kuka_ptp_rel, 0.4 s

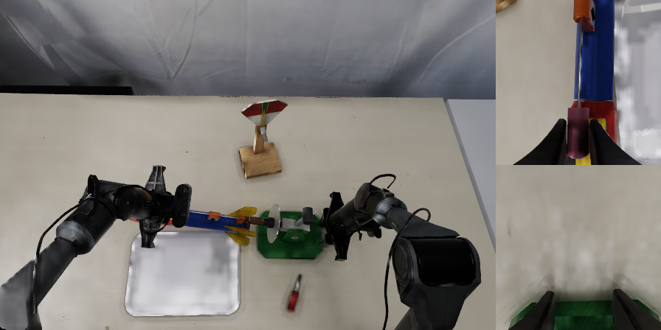R joints 0 111 -52 25 40 73, 300 -242 17, 1 24 -97, -100 5 0, 40. L joints -22 90 -59 -15 42 85, 314 129 147, 30 -27 -92, -93 11 -34, 14. Camera -4 -3 926, 48 -5 -88, -2 -100 4

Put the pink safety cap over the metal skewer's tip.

R: GRIP(40.0)
L: PTP_REL {A1 -1.40, A2 0.59, A3 -0.29, A4 0.71, A5 -0.57, A6 -1.77}
L: GRIP(0.0)
